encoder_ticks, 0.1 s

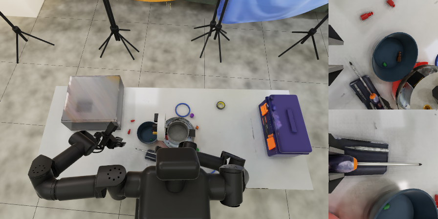R joints -21 -29 74 -119 -25 64 -2, 201 63 41, 13 49 -86, 97 -24 1, 30. L joints -69 97 -105 -121 63 25 -25, 263 320 155, 16 -54 -82, -69 -66 30, 32. Camera -19 35 1404, 38 1 -92, 3 -100 0
1811,1724,2885,698,1768,2772,2031,30,1266,3154,851,673,2766,2335,1762,32

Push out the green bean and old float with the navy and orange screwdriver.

1811,1725,2890,709,1771,2763,2033,0,1269,3166,851,661,2739,2335,1769,32
